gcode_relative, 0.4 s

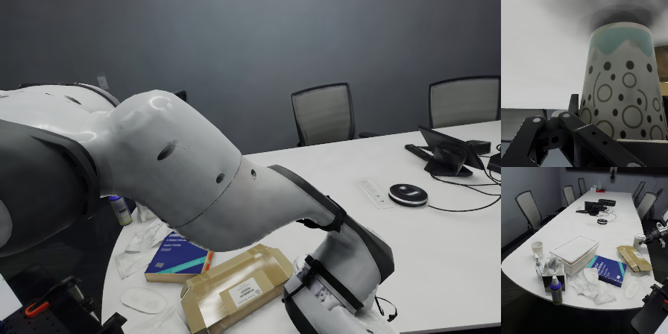R 547 -385 78, 64 53 -56, -63 77 0, 79. Camera 123 -544 644, 72 52 -46, 54 -84 -11

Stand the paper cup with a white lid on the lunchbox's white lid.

G91 G1 X15.9 Y29.8 Z73.0 A0.0 B-0.2 C1.8 S79.0
